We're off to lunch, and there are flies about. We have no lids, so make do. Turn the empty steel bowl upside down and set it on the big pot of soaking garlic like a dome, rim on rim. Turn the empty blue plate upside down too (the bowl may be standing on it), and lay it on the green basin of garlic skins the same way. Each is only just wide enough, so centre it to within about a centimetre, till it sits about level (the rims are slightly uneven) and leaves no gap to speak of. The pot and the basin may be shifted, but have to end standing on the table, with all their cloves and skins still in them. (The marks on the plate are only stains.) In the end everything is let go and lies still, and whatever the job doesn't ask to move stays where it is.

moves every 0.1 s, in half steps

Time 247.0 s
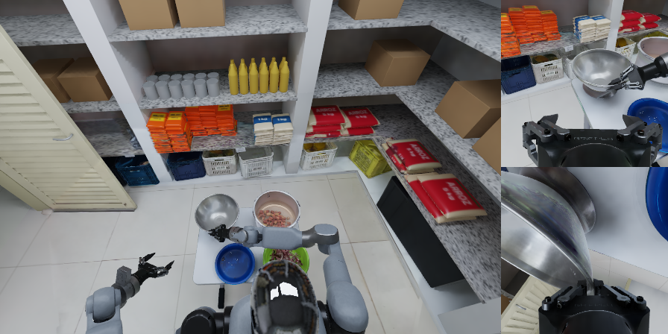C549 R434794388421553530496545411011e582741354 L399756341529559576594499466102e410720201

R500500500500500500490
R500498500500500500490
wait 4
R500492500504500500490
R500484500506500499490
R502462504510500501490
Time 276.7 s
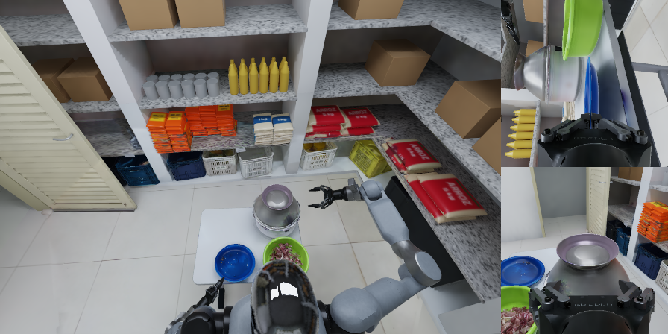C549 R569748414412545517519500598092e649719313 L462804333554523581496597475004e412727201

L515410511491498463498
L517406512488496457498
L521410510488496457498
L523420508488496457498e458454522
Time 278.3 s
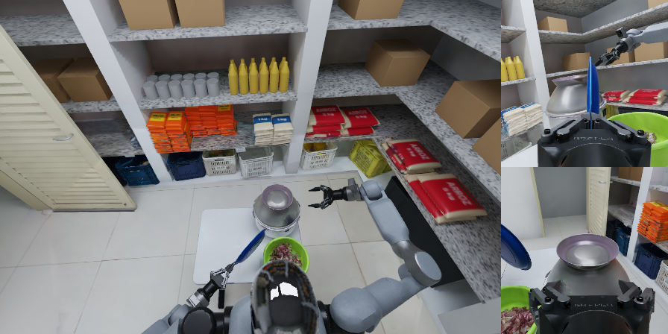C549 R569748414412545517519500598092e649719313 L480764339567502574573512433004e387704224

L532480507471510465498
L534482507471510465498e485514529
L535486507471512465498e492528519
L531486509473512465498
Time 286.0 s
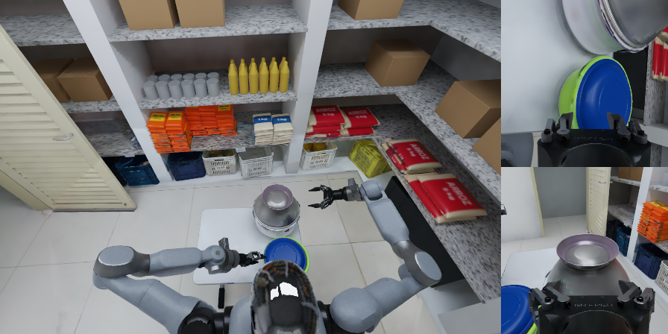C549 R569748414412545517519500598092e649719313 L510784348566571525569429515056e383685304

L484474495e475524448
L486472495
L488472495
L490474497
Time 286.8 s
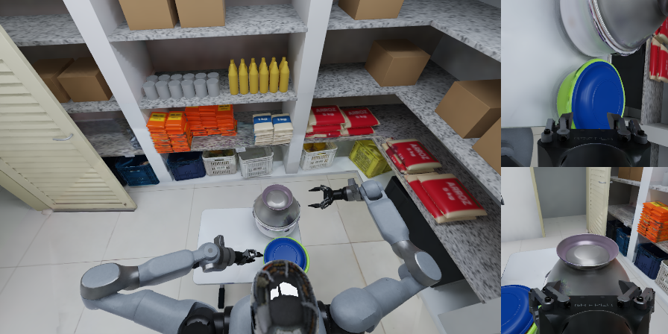C549 R569748414412545517519500598092e649719313 L506776347567570525569429515056e378689291

hold
hold
hold
hold
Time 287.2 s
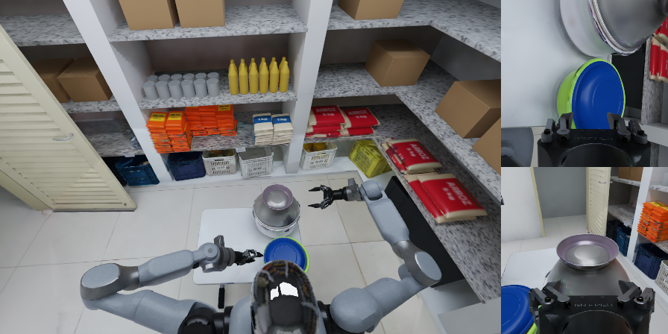C549 R569748414412545517519500598092e649719313 L506776347567570525569429515056e378690291

hold
hold
hold
hold
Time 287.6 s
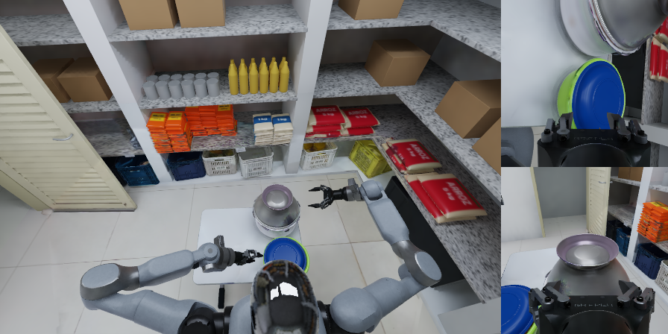C549 R569748414412545517519500598092e649719313 L506776346566570525569429515056e378690291

hold
hold
hold
hold
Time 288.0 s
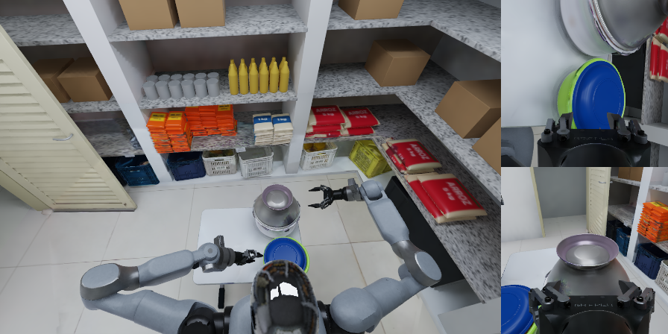C549 R569748414412545517519500598092e649719313 L506776346566570525569429515056e378690291

done
